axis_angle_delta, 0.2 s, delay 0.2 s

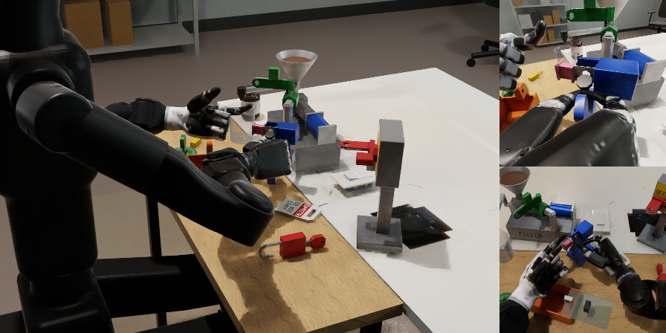R 478 29 127, 39 90 -20, 92 -40 -4, 0, tips 14 95 166, 13 117 184, 6 91 124, -9 97 116, -31 110 118. L 410 70 223, 38 -66 65, 84 -5 -54, 74, tips -14 79 165, -14 167 169, -3 111 116, 11 112 111, 34 113 109. Camera -107 -1126 768, 37 79 -48, 91 -42 0

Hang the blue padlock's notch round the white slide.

right position: -0.2 -0.5 -1.6; rotation: -0.80 0.60 -0.05 2.5
left rotation: -0.35 0.49 -0.80 0.1; gripper: 7.8; thumb: 0.0 0.0 0.0; index: 0.0 0.0 0.0
